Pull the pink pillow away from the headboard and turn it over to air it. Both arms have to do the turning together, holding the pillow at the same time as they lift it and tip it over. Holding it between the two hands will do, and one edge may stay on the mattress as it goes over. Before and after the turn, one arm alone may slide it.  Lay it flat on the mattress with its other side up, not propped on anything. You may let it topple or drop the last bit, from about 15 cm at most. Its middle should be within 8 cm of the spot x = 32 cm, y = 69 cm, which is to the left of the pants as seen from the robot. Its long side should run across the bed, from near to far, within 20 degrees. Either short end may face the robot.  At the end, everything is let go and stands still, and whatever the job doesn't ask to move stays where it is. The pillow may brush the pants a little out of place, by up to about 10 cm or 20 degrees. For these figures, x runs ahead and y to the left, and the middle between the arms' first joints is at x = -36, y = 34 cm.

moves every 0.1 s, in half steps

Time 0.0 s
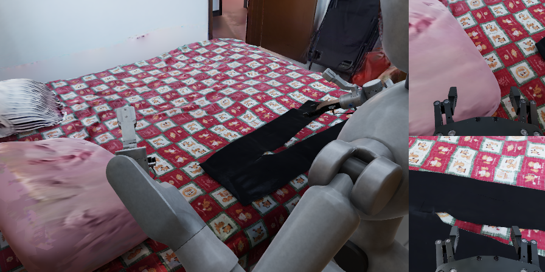C535 R607666542435556551560497580070e668664440 L455638424479557579597500526070e521637327

L499502502e500498500
L496508505496498505500e496496498
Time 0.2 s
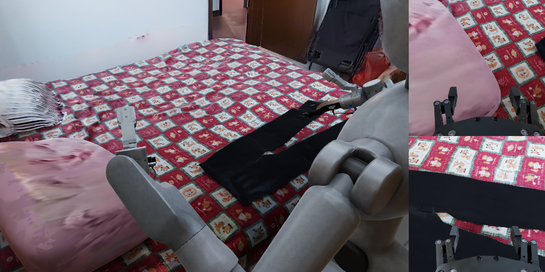C535 R607666542435556551560497580070e668664440 L454638425478558579596500526070e521637326

L491518509488496510500e492490498
L489526513482496514500e489486499
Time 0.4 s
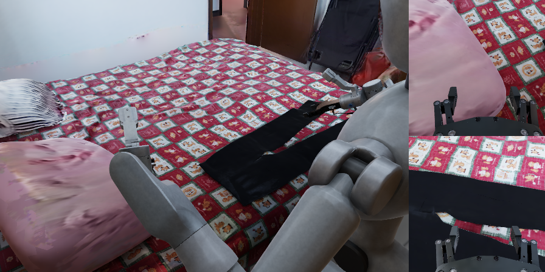C535 R607666542435556551560497580070e668664440 L453641426475560576596505528070e520636326

L486530515478496518500e486482497
L482532514475494523500e484476497
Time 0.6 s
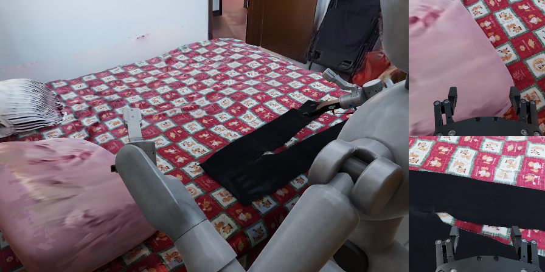C535 R607666542435556551560497580070e668664440 L451644427468564570594514530070e518634326

L480534513473494527500e483474494
L482536509472496531500e483470494
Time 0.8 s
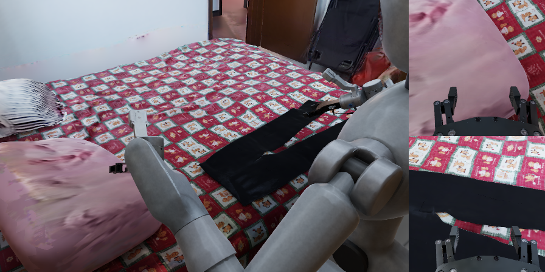C535 R607666542435556551560497580070e668664440 L449648428460567562592527530070e517631326

L482534505470496534500e483468494
L480532499470496539500e481466493
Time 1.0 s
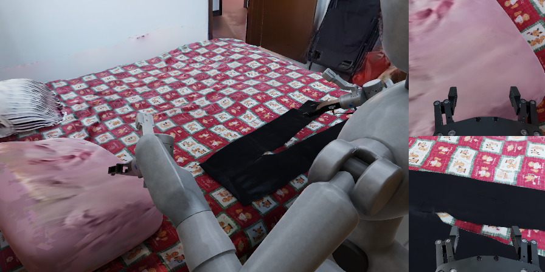C535 R607666542435556551560497580070e668664440 L447651428452568556588538529070e515629325

L482526496469496541500e481462493
L487520491469498541500e483460494
